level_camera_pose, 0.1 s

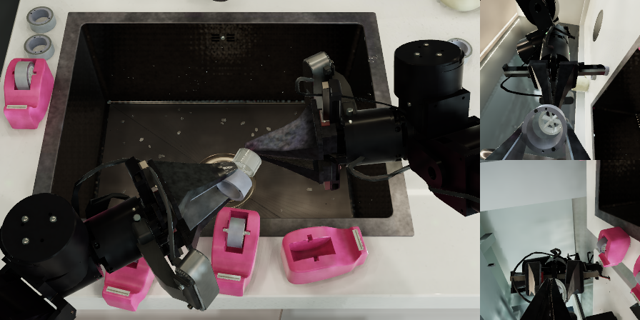R 25 517 321, -99 13 -6, 13 99 -10, 3. L -12 517 283, 88 -5 48, 11 99 -8, 34. Camera 686, 1 86 51, 100 -1 0
R506629330401513494513599490003 L497629321588495548511599492034

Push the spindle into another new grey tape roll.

R506629330401513494513599490000 L495629320588495548511599492024
